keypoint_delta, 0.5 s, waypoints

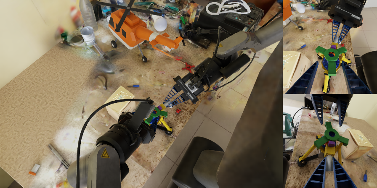R 100 615 295, -76 46 -46, -63 -31 71, 14. L 24 575 222, 46 58 67, 82 1 -57, 54. Camera 733, 0 88 48, 100 0 0

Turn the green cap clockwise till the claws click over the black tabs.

R500500500492496510509504491 L530507523477520501484509494
